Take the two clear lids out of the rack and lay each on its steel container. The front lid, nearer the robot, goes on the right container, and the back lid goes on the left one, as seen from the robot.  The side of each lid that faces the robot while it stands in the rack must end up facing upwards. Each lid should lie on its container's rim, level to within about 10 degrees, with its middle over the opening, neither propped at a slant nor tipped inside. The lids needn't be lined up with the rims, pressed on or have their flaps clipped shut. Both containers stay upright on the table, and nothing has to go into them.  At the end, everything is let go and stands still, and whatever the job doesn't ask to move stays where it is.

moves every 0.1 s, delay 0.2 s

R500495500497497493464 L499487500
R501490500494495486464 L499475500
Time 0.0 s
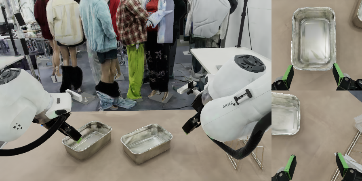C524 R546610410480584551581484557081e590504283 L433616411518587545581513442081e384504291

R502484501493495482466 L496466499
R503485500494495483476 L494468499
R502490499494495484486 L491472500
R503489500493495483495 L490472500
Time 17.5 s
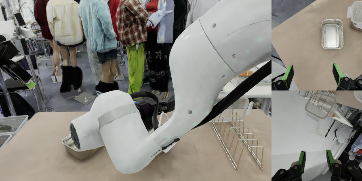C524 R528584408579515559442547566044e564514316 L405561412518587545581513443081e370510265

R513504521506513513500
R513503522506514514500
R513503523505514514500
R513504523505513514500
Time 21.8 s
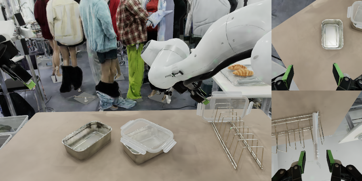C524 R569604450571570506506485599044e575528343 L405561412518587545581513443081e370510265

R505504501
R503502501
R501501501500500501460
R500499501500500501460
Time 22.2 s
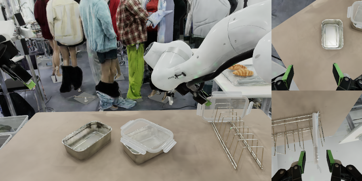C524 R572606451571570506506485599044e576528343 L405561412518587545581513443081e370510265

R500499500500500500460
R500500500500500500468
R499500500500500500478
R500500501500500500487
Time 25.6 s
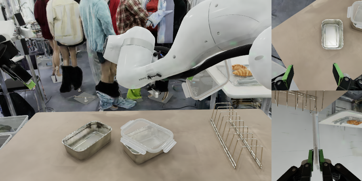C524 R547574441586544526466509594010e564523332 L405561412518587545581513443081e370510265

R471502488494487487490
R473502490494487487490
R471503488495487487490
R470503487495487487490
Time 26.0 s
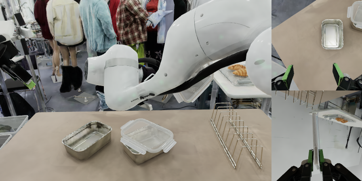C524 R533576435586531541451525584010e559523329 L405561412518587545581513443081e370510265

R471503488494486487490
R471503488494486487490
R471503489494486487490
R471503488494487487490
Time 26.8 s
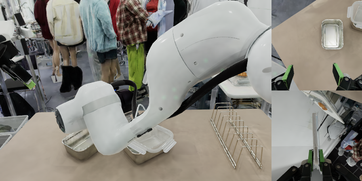C524 R508580425572510569440559554010e554522323 L405561412518587545581513443081e370510265

R471503488494487488490
R471503488494487487490
R470504489494487487490
R470504488494486487490
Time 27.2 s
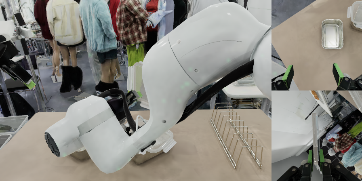C524 R495581420558505581443574536010e553521320 L405561412518587545581513443081e370510265

R470503488494486487490
R470503488494487487490
R470505488494487487490
R469506488494487487490
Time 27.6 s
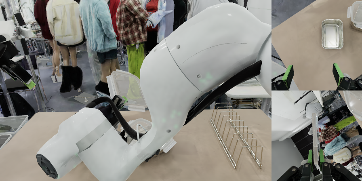C524 R482583415541503591454587518010e552520317 L405561412518587545581513443081e370510265

R469508488494486488490
R469508488494487488490
R470512488494487487490
R471514488494487487490
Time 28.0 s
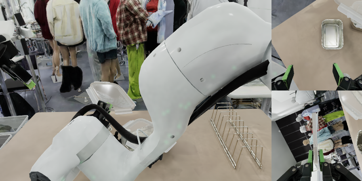C524 R469587410524506597469595502010e552519315 L405561412518587545581513443081e370510265

R482511493496492493490
R485513496496493494490
R484517495496492491490
R483519494496491492490
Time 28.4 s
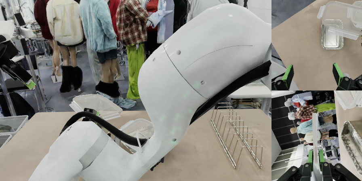C524 R459591405510511599483598491010e552519315 L405561412518587545581513443081e370510265

R492515498498495495490
R495513499498496497490
R497514500499497497490
R498511500499498497490
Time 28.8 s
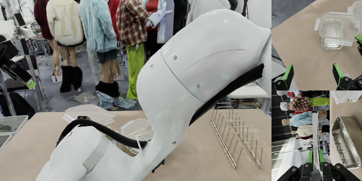C524 R454598403501515599494599485010e551520316 L405561412518587545581513443081e370510265

R499508500
R498507500499498499490
R497507500
R498507501499498498490
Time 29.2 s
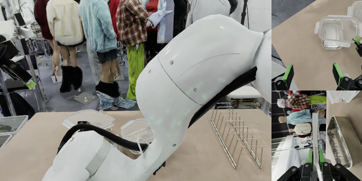C524 R453603403499516599497599484010e550521317 L405561412518587545581513443081e370510265

R499507501
R498505501
R499502501
hold
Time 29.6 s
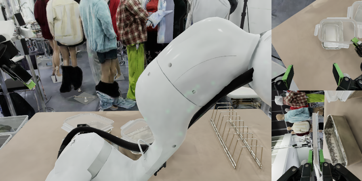C524 R453605403497517598500598483010e550522318 L405561412518587545581513443081e370510265

hold
hold
hold
R500507500501499499490
R501515500
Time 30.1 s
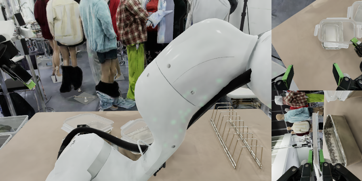C524 R452606403497517598500598483010e549522318 L405561412518587545581513443081e370510265

R501518501
R500514501
R499505502500500500522
R499502503500500500522
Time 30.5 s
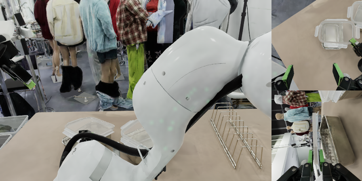C524 R453611403496517599501599483010e548524319 L405561412518587545581513443081e370510265

R500505505500500500540
R499511505500500500538
R499511504500500500528
R499507503500500500540
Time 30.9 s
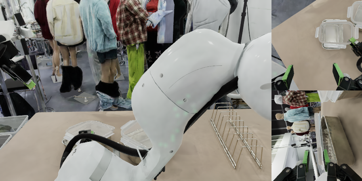C524 R453613404496517599501599483032e547525320 L405561412518587545581513443081e370510265

R499505502500500500535
R500508502500500500525
R499509502500500500517
R499507501500500500508
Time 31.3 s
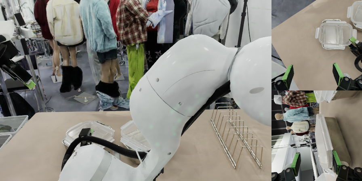C524 R453616405496517599501599483069e545527321 L405561412518587545581513443081e370510265

R499506500
R500505500
R500503501
hold
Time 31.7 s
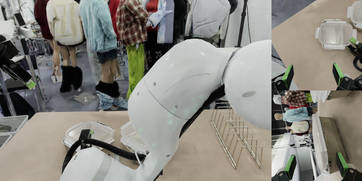C524 R452618405496517599501599483080e544528322 L405561412518587545581513443081e370510265

hold
hold
hold
hold
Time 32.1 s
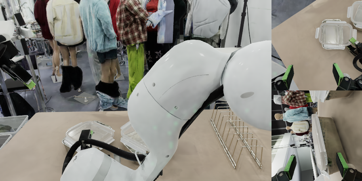C524 R452619406496516599501599484080e544528322 L405561412518587545581513443081e370510265

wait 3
R501500485
R501500470
R503499469
R504485470
R504475470
R503456469
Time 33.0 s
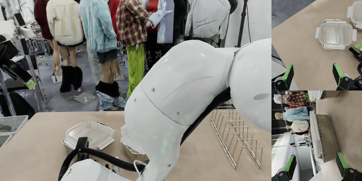C524 R452618395496516599501599484080e544526318 L405561412518587545581513443081e370510265

R503447476
R503467493
R503493500
R502509501
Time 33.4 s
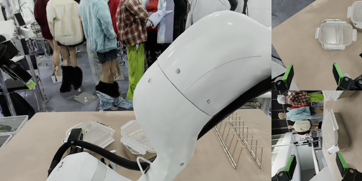C524 R453601385496516599500599484080e550518310 L405561412518587545581513443081e370510265

R500502501
R500497500
hold
hold
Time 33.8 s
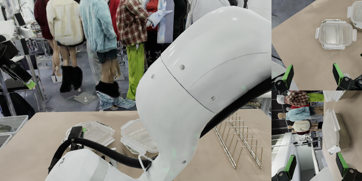C524 R453601386496516599501599484080e551518309 L405561412518587545581513443081e370510265

hold
hold
hold
hold
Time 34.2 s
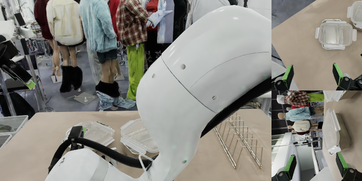C524 R453601386496517599501599483080e551517309 L405561412518587545581513443081e370510265

hold
hold
hold
hold
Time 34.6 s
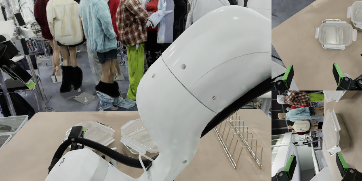C524 R453601386496517599501599483080e551517309 L405561412518587545581513443081e370510265

hold
hold
hold
hold
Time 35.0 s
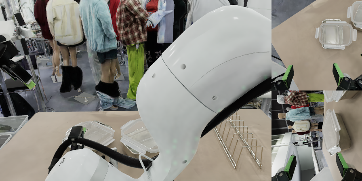C524 R453601386496517599501599483080e551517309 L405561412518587545581513443081e370510265

hold
hold
hold
hold
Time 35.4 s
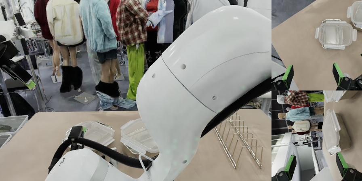C524 R453601386496517599501599483080e551517309 L405561412518587545581513443081e370510265

done
